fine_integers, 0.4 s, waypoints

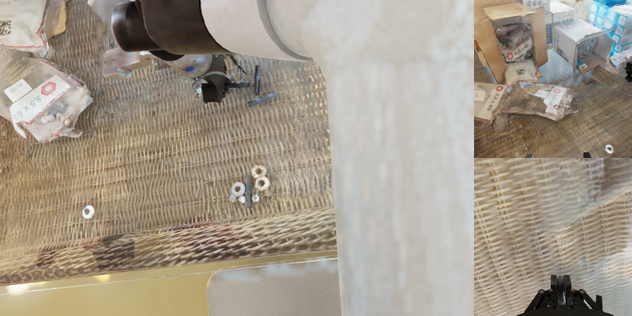R 459 -14 20, 13 -2 -99, 98 -16 14, 9. L 261 436 222, 75 -32 -58, -40 -92 0, 69. Camera 113 -215 711, 29 25 -92, -7 -96 -28
45949,-1445,2012,23095,19705,1351,887,26068,43643,22238,25876,-5340,13265,6939

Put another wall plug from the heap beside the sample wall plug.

45986,-1472,1293,23101,19699,1356,2387,26068,43643,22238,25876,-5340,13265,6940
